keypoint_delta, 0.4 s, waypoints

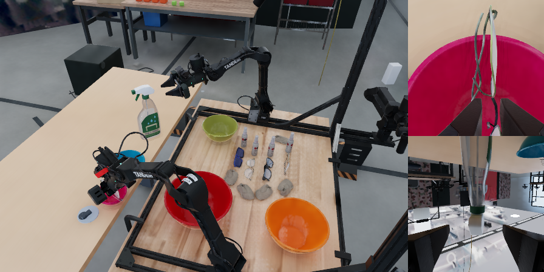R -180 694 1178, -91 18 -38, 38 -1 -92, 73. L -356 856 727, -47 79 40, 65 1 76, 10. Camera 981, 0 64 77, 100 0 0

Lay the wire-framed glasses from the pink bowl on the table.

R500500500498500504502500496 L500470501495500494504500505
